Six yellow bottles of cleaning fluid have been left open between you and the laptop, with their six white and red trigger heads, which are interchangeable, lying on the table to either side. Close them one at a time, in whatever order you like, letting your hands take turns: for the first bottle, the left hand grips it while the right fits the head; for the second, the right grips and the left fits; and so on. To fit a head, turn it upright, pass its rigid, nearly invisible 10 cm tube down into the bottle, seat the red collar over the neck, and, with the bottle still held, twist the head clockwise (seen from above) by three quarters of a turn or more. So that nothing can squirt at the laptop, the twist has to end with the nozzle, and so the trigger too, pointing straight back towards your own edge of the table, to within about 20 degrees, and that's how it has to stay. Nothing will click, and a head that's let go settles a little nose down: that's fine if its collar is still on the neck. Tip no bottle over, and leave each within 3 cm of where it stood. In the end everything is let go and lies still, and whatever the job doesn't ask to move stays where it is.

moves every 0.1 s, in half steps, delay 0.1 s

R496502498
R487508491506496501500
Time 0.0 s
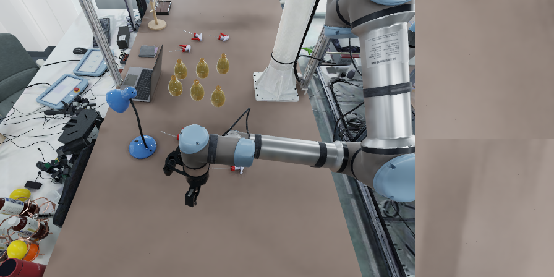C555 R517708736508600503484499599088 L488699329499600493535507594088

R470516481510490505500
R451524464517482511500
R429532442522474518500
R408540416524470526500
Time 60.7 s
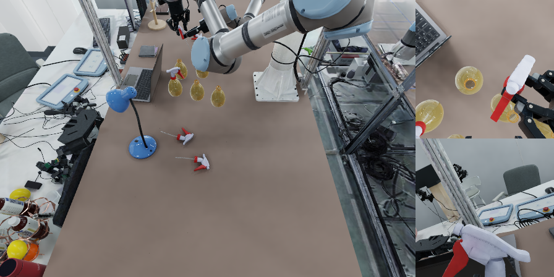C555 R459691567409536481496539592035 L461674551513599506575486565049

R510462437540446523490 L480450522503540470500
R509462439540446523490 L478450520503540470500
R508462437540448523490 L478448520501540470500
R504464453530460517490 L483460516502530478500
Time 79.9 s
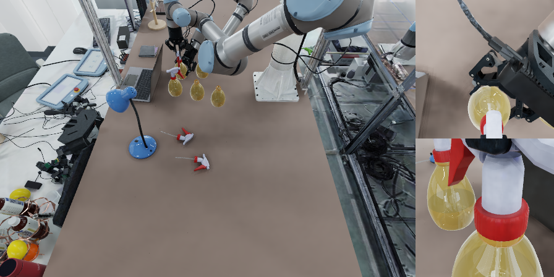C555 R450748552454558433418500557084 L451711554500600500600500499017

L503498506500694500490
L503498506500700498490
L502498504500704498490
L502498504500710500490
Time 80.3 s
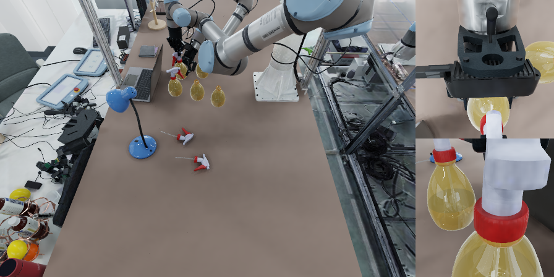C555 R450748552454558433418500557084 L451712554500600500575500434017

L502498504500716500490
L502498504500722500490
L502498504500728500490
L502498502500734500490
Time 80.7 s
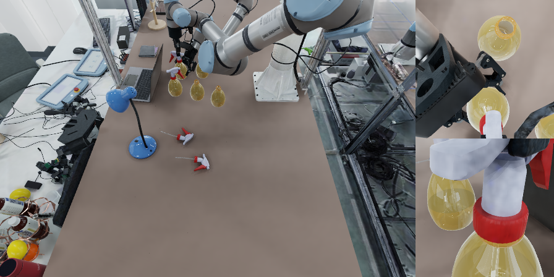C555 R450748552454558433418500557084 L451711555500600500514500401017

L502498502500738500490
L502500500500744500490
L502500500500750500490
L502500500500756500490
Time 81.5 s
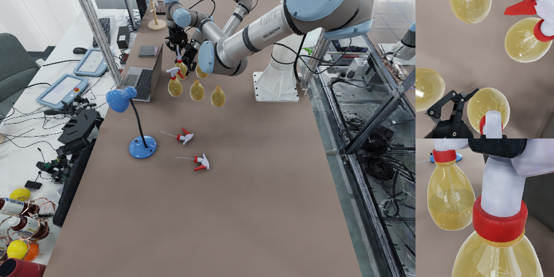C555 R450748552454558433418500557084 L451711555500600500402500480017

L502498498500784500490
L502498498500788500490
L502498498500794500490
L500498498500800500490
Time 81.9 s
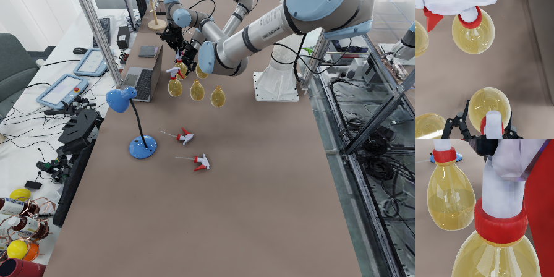C555 R450748552454558433418500557084 L452711555500600500409500541017

L500498498500760500490
L500498498500718500490
L500498498500678500490
L498498498500638500490
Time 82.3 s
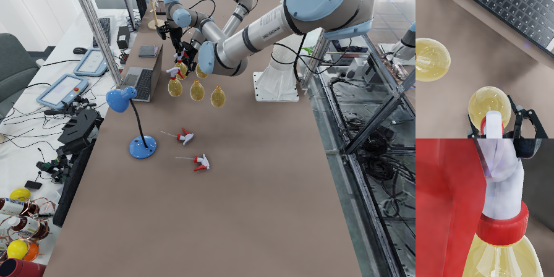C555 R450748552454558433418500557084 L452712554500600500458500591017

R500500500500502500514 L498498498500596500490
L498498498500558500490
L498498500500530500490
L498498500500514500490
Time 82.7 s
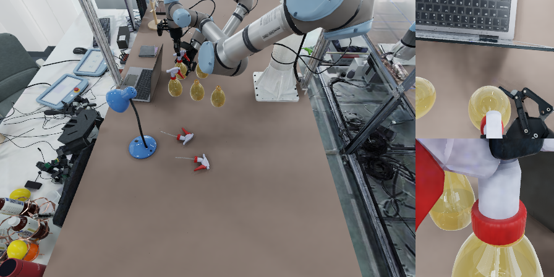C555 R450748552454558433418500558084 L452712554500600500503500600017

L498498500500506500490
hold
hold
hold
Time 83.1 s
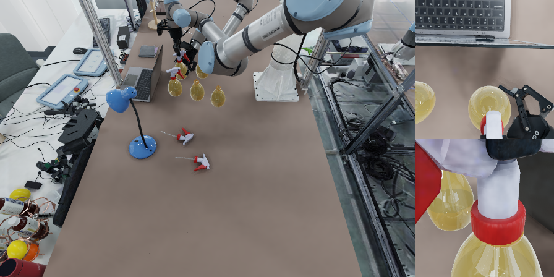C555 R450748552453558434419500558088 L452712554500600500507500600017

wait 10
L496498500
L496498500
L496498500
hold
hold
hold
hold
hold
hold
hold
hold
L498498500500500502490
hold
hold
hold
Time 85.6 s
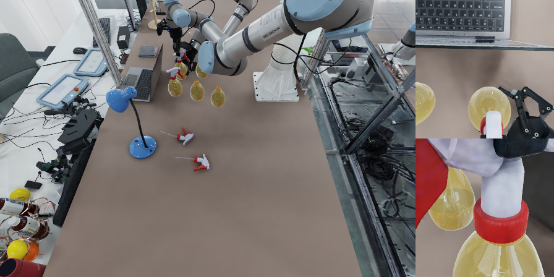C555 R450748552453558434419500558088 L451712554500600500507500600017

hold
hold
hold
R500496504 L500500502500500502532
R503492506 L500500502500500502532
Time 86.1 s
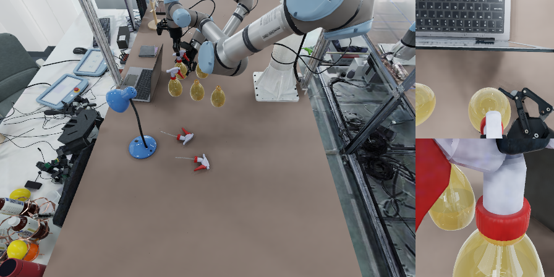C555 R450748552453558434419500558088 L451711554499600500507500600017

R505486510 L500500502498500502532
R507486515 L500500500500500500532
R510482517 L500500500500500500523
R510480519 L500500500500500500508
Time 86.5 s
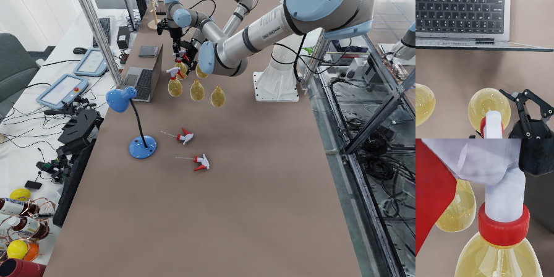C555 R451746552453558434418500558088 L451711554498600500507500600045

R512478521
R512478521
R521456534 L500452500
R532436549 L500406500
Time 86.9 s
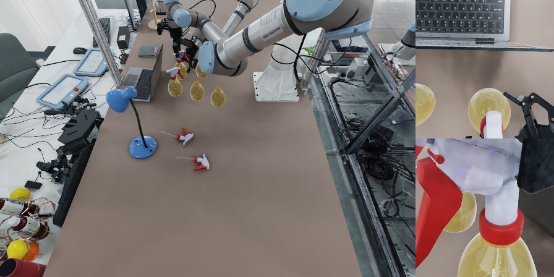C555 R452743554453558434418500558088 L451711554498600500507500600049

R540418561 L500360500
R546406570 L496326500
R537424557 L496358502
R539422559 L496350502
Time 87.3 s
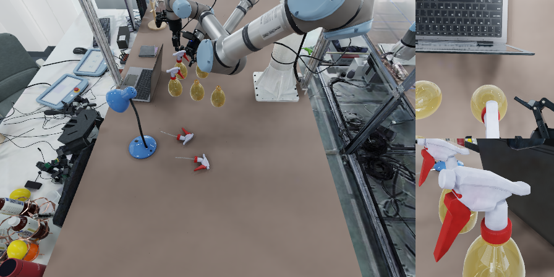C555 R457733561453558434418500558088 L452696554499600499507501600049

R542418561 L496344500
R532436547 L496376500500454500500
R523454536 L498408500502406500500
R514474521 L498444500502362502500
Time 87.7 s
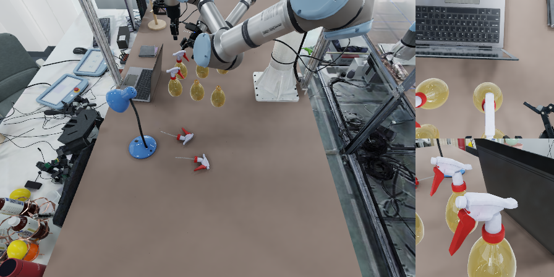C555 R461725567453558434418500558088 L451682554499600499502501600049

R507486513 L498468500504334502500
R505494508 L496480502504318502500
R502498504 L496486502504312502500
L496490500504304502500
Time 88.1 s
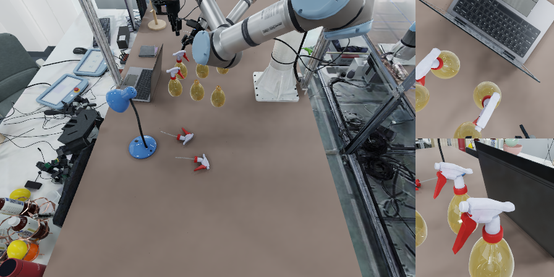C555 R462722569453558434418500558088 L452677554499600499437500577049

L496492500504298502500
L496494500502292502500
L496494498502286502500
L496496498504282502500
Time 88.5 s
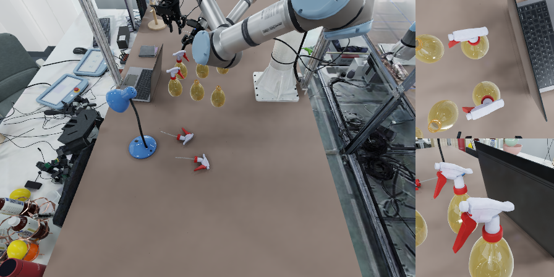C555 R462722569453558434419500558088 L452677554499600500401499517049

L496494500504276502500
L498494502504270502500
L498494502504264502500
L498494502504258502500
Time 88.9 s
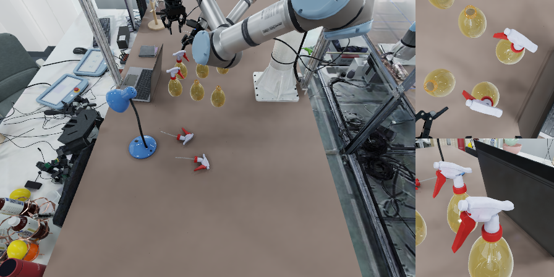C555 R462723569453559434419500558088 L451677554499600499410498456049

L498494502504252502500
L498494502504246502500
L498496502504240502500
L498496502504234502500
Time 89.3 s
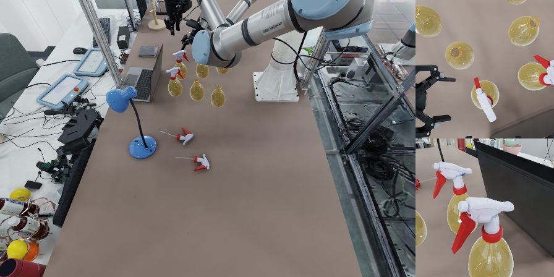C555 R462723569453558434419500558088 L451677554498600499461499408049

L498496502504228502500
L500496502504224502500
L500496502504218502500
L500496502506212501500
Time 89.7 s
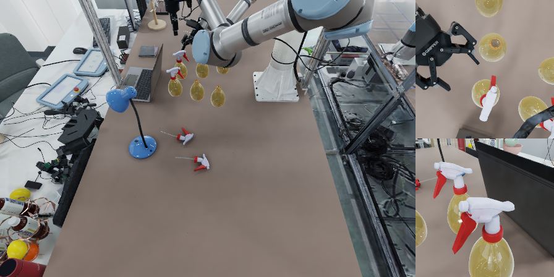C555 R462723569453558434419500558088 L451677554498600499531500405049

L500496502506206501500
L500496502506200501500
L498496502506194501500
L498496502506188501500
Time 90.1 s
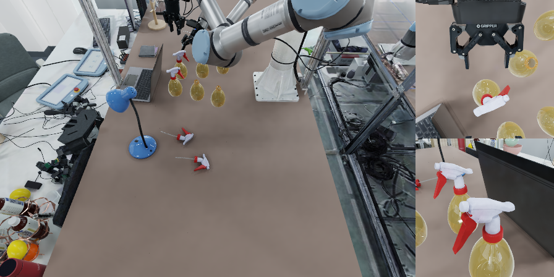C555 R462723569453558434418500558088 L451677554498600499586501449049

L498496502506182501500
L498496500506176501500
L496498500506170501500
L496498500506164501500
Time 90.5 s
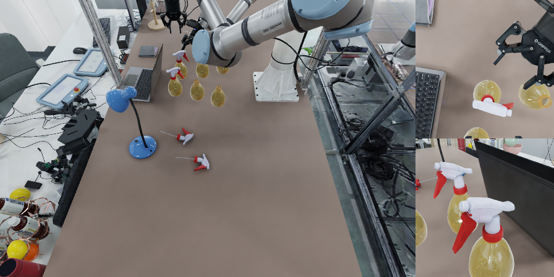C555 R462723569453558434419500558088 L451677554498600499597502526049

L496498500506158501500
L496498498506152501500
L496498498506146501500
L496498498506140501500
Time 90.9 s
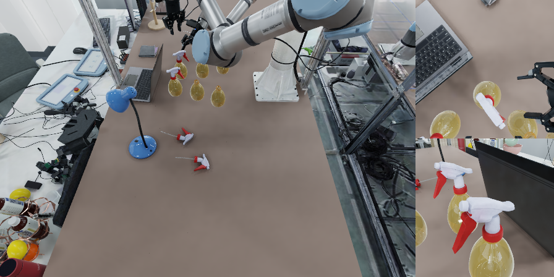C555 R462723569453558434419500558088 L452677555498600500564501577049

L496498498506134501500
L496498496506128501500
L496498496506122501500
L496498496506116501500
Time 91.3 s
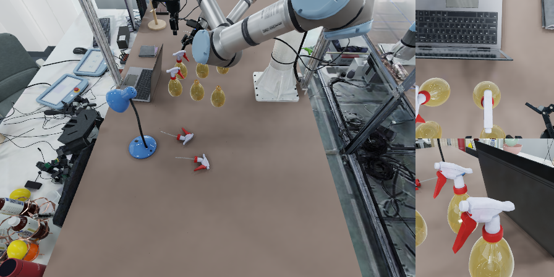C555 R462723569453558434419500558088 L452677555499600499498501600049

L496498496506110501500
L496498496506150501500
L496498496506192501500
L496498496504232502500
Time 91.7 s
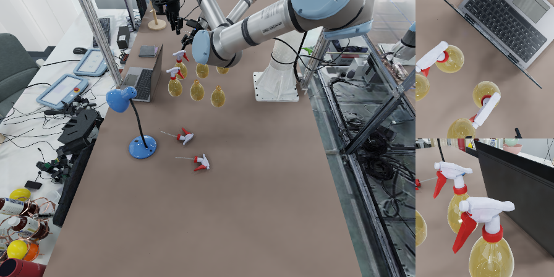C555 R462723569453558434419500558088 L452676555499600499433500574049

L496498496504274502500
L496498496504314502500
L496500496502354502500
L496500496502396500500
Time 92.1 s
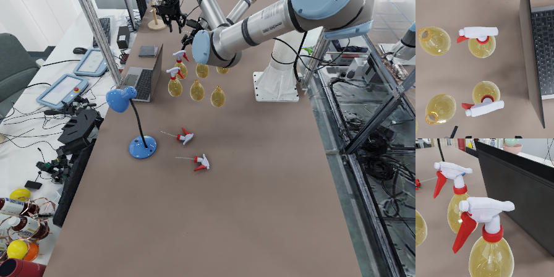C555 R462723569453558434419500558088 L452676555499600500401499513049

L496500498500434500500
L496500498500466500500
L496500498500482500500
L498498498500492500500
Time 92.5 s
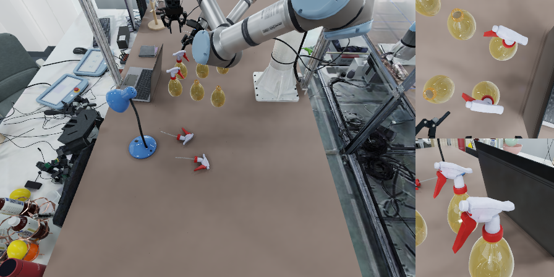C555 R462723569453558434419500558088 L452677555499600499402499478049

hold
hold
L498498500
L498498500
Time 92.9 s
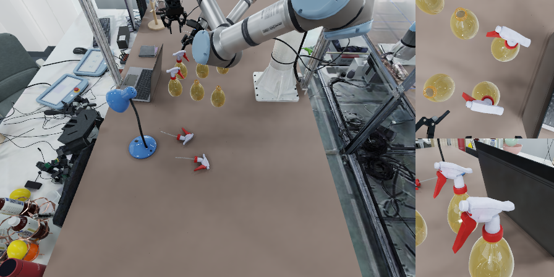C555 R462723569453558434419500558088 L452677555499600499403499475049

L498498500
hold
hold
hold
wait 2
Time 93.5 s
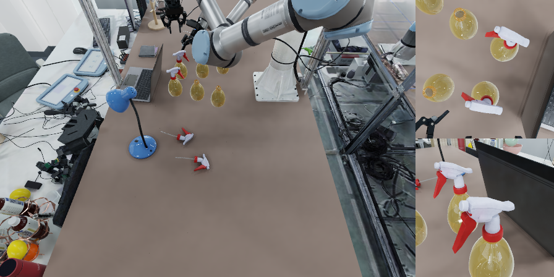C555 R462723569453558434419500558088 L451676555499600499403499476049

L497506492
L489520469500492502500
L478540432502484502500
L465568383502472504500
L457590333502460504500
L455606285504450504500
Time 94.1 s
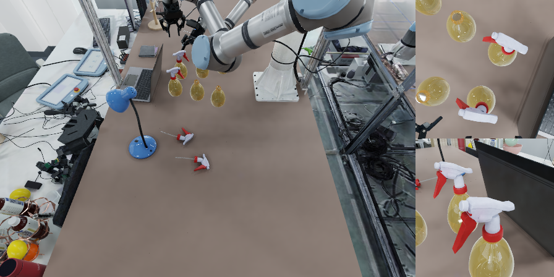C555 R462723569453558434419500558088 L449680548498600500404498471049

L466586320502458504500
L471588288504452504500
L480588257505444506500
L488568298504454504500
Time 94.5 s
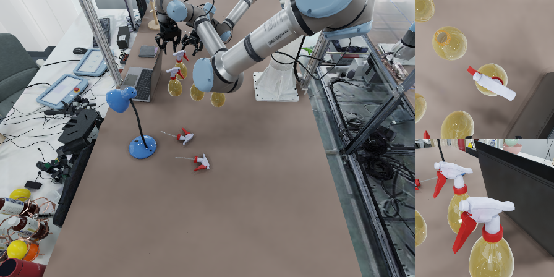C555 R462723569453558434419500558088 L444691525496600501412497453049

L499568263504446504500
L517562235507440505500
L517546284504452504500
L535540256506446503500
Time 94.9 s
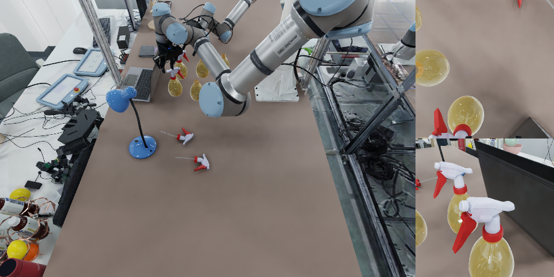C555 R462723569453558434419500558088 L443700497493600502424496435049

L553528240507440505500
L548520291506452503500
L565510277506448503500
L579498276508446503500
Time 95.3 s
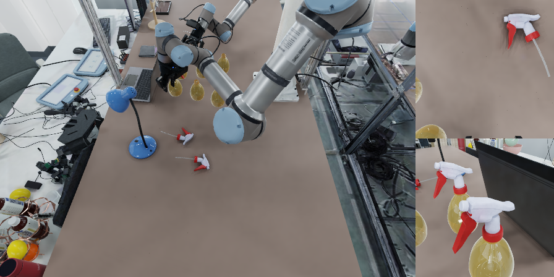C555 R462723569453558434419500558088 L447704468491600503441497420049

L594488273508442503500
L601478282508442505500
L601472308508448503500
L591472345506456503500
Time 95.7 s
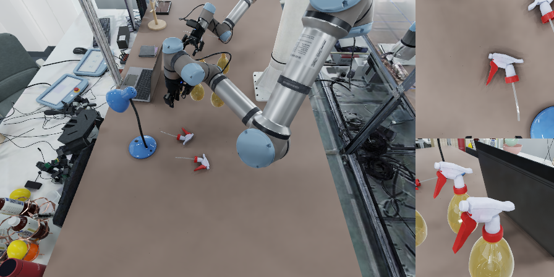C555 R462723569453558434419500558088 L457703442489599504460499408049

L570476387504468502500
L548484427504478502500
L528490457502488502500
L516496478502494500500
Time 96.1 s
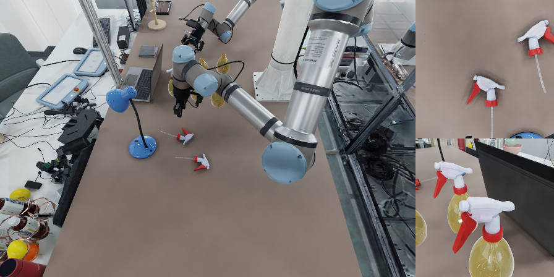C555 R462723569453558434419500558088 L466700427487599504474501403049

L509498489
L505500493
L504500496
L504500498
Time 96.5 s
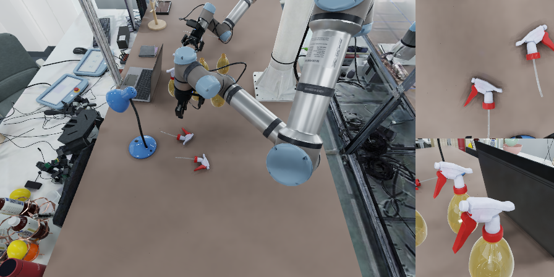C555 R462723569453558434419500558088 L467700425487599505476501403049

hold
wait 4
L494514503
L478552506
L461606512498498500500
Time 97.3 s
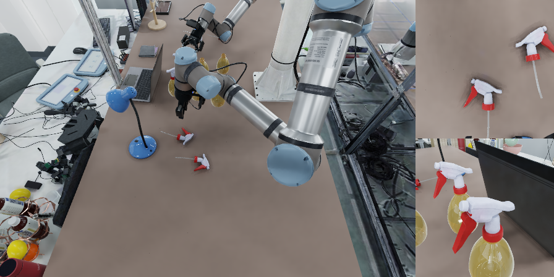C555 R462723569453558434419500558088 L467700425487599505476502403049

L445664517
L441714519
L445744517
L461696514
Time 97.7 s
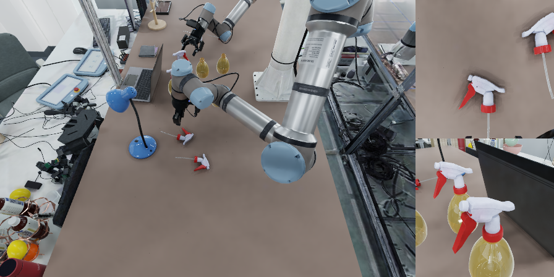C555 R462723569453558434419500558088 L462717426487599504477501403049

L473694510
L485674507
L492644505
L496604502
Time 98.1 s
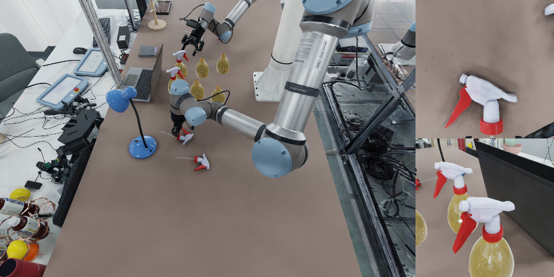C555 R462723569453558434419500558088 L458741428487599504477501403049

L500564502
L500534502
L500518502
L500508502
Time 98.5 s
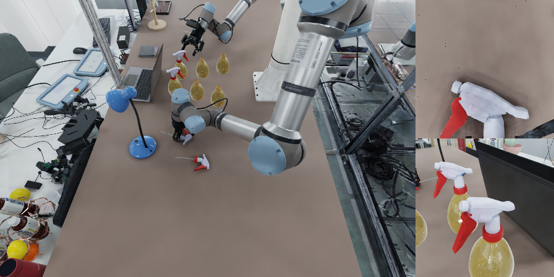C555 R462723569453558434419500558088 L457750428487599504477501403049

L500504502
hold
hold
hold
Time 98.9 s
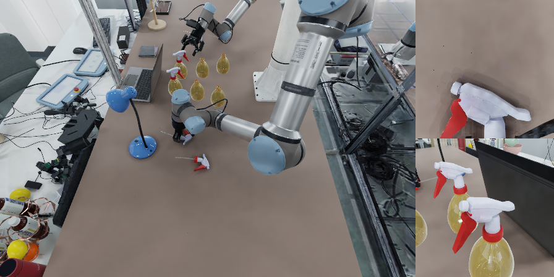C555 R462723569453558434419500558088 L457751428487599504477501403049

hold
L500500500498500500467
L500500500498500500467
L500500500498500500467
hold
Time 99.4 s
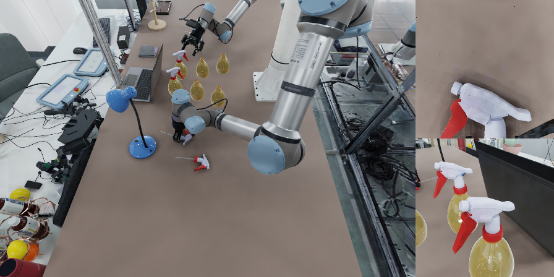C555 R462723569453558434419500558088 L457751428487599503477500403043

L500498502500500500480
L500498502500500500481
R502488502 L499480506502500500481
R504476504 L499462512
R504466500504496498500 L498448520490512501490
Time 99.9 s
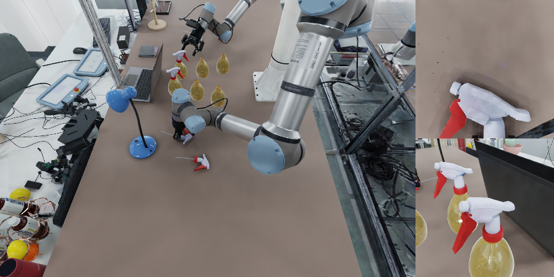C555 R462722569453558434418500558088 L457751428487599503477500403035

R506460495509492493500 L496438526480526502490
R503456488511488491500 L495434533470538503490
R500454482515484489500 L495434539464546503490
R498452474515484487500 L498436542460550504490
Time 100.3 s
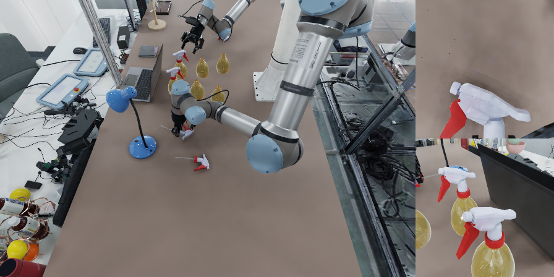C555 R463718568456561434417501556088 L457744431486599498469493405035

R497450468515482487500 L496438545460552504490
R495450464515482487500 L496438547458552504490
R495450462515482487500 L496440549458554502490
R492448461515484487500 L496440551458554502490
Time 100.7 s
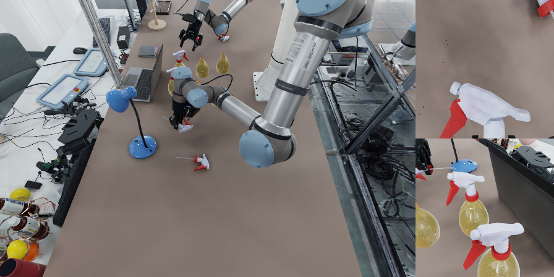C555 R462712565464568435413502550088 L456736437483597484450478416035

R492448459515484487500 L496440551458554502490
R490448457515484487500 L495440553458554502490
R490448455515484487500 L495442553458554504490
R490450453515482487500 L495442555458554504490
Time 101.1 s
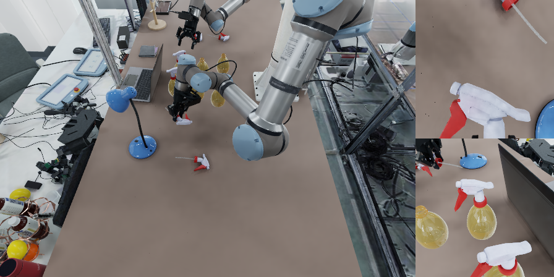C555 R461706560473573438410504544088 L456729443477593472433464435035

R490450451515482487500 L495442555458554504490
R489450449515482487461 L495442557458554504490
R487448449515482487461 L495444557458552504490
R487450449515484487461 L493444557458552504490
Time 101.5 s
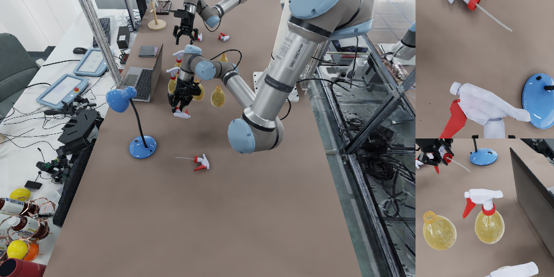C555 R460701554481579441407506537088 L455722449468587462422453459035

R487450449515484487490 L493444557458552504490
R487450447515484487470 L493444557458554502490
R485450447515484487485 L493444559456554502490
R485450447515482487500 L493444559456554502490
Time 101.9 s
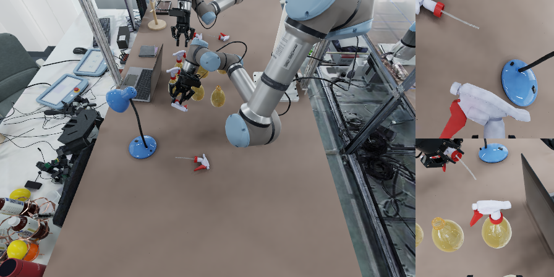C555 R458695548490583445406509532050 L455716456458579456416447486035

R485450445515482487500 L493444559456554504490
R485450445515482487500 L493444561458554504490
R485450445515484487500 L493446561458554504490
R485448443515484487500 L493446561458554504490
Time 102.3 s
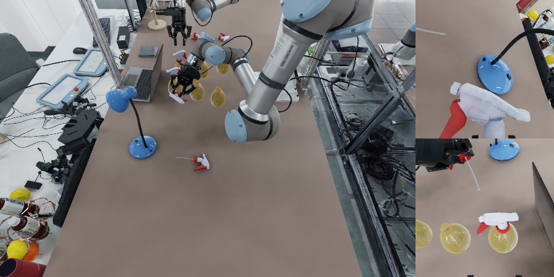C555 R457689541498587450404513525049 L454709463446570453417446515035

R485448443515484487500 L495446561458554504490
R485448443515484487500 L495446561458554504490
R485448441515482487500 L496446563458552504490
R485448441515482487500 L494446563458552504490
